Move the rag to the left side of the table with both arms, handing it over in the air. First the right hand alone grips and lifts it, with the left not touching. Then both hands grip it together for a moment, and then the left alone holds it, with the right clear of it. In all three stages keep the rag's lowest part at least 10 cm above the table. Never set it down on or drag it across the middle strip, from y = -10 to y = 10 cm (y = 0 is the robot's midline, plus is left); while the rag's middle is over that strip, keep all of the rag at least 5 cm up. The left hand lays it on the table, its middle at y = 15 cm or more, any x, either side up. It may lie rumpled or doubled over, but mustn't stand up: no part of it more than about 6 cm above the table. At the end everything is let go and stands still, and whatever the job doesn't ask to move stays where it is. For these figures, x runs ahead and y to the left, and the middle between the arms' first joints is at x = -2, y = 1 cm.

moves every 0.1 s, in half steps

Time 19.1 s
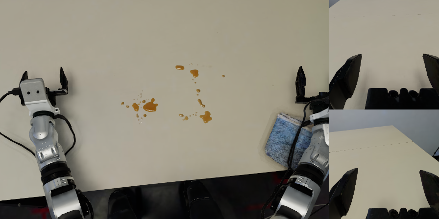C573 R595699338500497600599512501084e570689254 L425708340486518597599503514083e450692255

R493498482495496490500
R486494463487490479500
R472484442482482467490
R462472433481474461490
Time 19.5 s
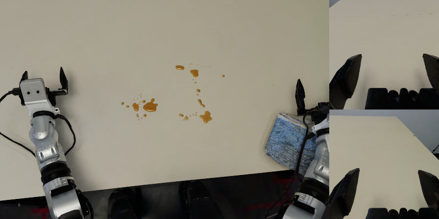C573 R593701329493508599600498507077e572692244 L425708340486518597599503514083e450692255

R463472425481472455488
R463470425483470455493
R463478423487468455492
R469486422487468455495
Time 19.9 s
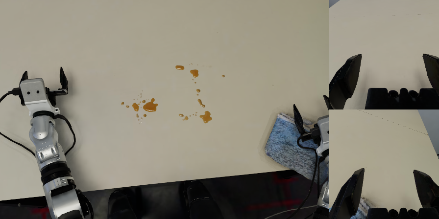C573 R587699315479525594592474528065e578689229 L425708340486518597599503514083e450692255

R475494422489468455495
R477496422491468453500
R479502422493466451500
R481508423495466452500
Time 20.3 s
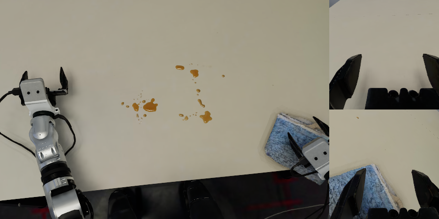C573 R581702300467540586574455549062e580684217 L425708340486518597599503514083e450692255

R481512425495464452500
R483518425495462454500
R486518431497466458500
R490516439498470464500
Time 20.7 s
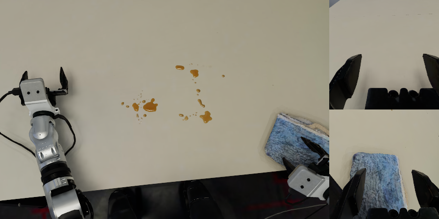C573 R577706288460552576547441565062e580680210 L425708340486518597599503514083e450692255

R497512454500478472500
R500508466499486480500
R507502480501496488500
R513500489500502494500
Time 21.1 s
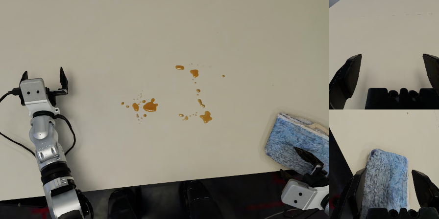C573 R575708283458556571533437570062e579679207 L425708340486518597599503514083e450692255

R514498495
R514498495
R516498495498506498500
R516498495498506498500
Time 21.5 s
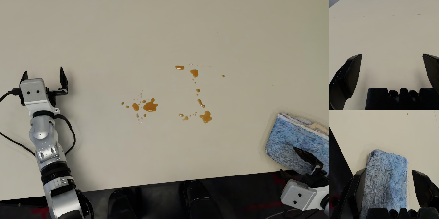C573 R574708283458556571533436570062e579679207 L425708340486518597599503514083e450692255

R516498495
R516498495
R514498495
R514498495
R516498495
R516498495
R516498495
R516498495
R516498495
R516498495
R516498495
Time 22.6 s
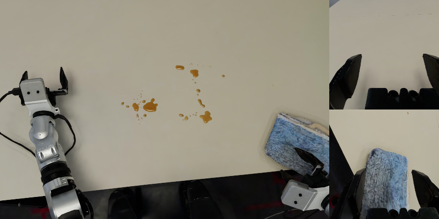C573 R575707282459557571533436570062e579679207 L425708340486518597599503514083e450692255

R512498497
R508498499
R504500500
hold
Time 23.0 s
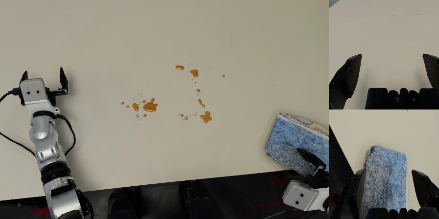C573 R576707282460557572533436569062e579679207 L425708340486518597599503514083e450692255

hold
R496522506
R489542513
R485560515
R485562511
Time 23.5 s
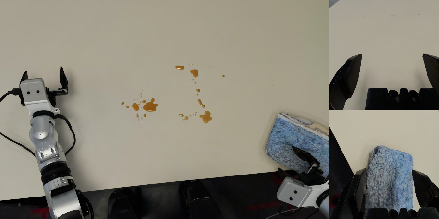C573 R575714285460557572535436569062e578682209 L425708340486518597599503513083e450692255

R500552504
R514540501
R524528498500498500487
R526518498500496500487
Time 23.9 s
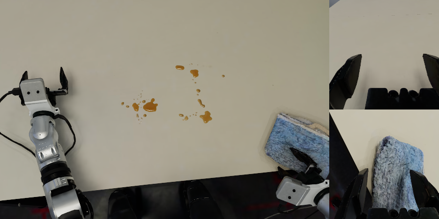C573 R577719285460556572534436569053e578685212 L425708340486518597599503513083e450692255

R522516495498498500493
R518514497496498500486
R516514497496500502487
R516514497496500502493
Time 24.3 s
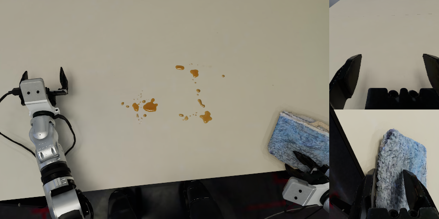C573 R581721285460556572533435569036e579685214 L425708340486518597599503513083e450692255

R512512497
R510514497496502500485
R510518497496500500485
R508514499498500500491
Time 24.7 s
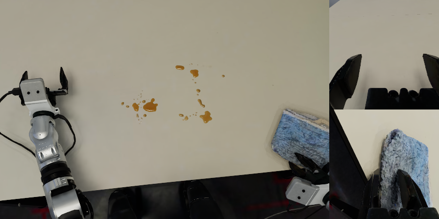C573 R583721286460555573534435568023e579685216 L425708340486518597599503513083e450692255

R506514496496500500477
R502512496494500500478
R500512494494500500485
R500512494494500500486
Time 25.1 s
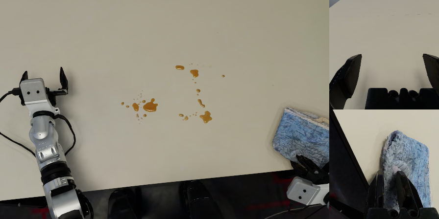C573 R583721286459554573534434568016e580685217 L425708340486518597599503513083e450692255

R500512496494500500486
R500512496
R500512494
R500512494
R500510494
R500510496
R500510496
R500510496
R500510496
R500510496
R500510496
R500510496
R500510496
R500510496
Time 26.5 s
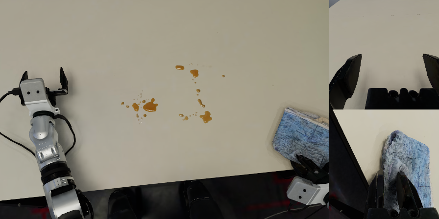C573 R583722286459555573534435568015e580685217 L425708340486518597599503513083e450692255

R500510496
R500510496
R500510494
R498508494
R498508496
R493492508498496500490 L515480491498510506500
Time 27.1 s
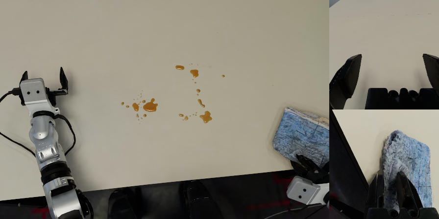C573 R583722286459555573534435568015e580685217 L425708340487518597599504513083e450692254

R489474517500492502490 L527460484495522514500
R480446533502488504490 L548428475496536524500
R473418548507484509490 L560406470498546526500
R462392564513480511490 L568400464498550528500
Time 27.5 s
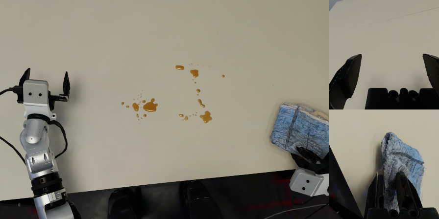C573 R581713291454556569529436571007e582682221 L432697335505521598598518491083e445693248

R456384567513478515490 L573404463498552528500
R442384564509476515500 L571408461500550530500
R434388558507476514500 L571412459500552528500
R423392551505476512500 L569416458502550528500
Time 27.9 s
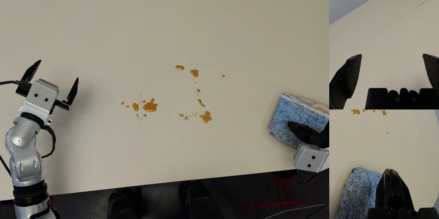C573 R572694303441549565523434571000e586677229 L444681329531525592585536462083e438688245

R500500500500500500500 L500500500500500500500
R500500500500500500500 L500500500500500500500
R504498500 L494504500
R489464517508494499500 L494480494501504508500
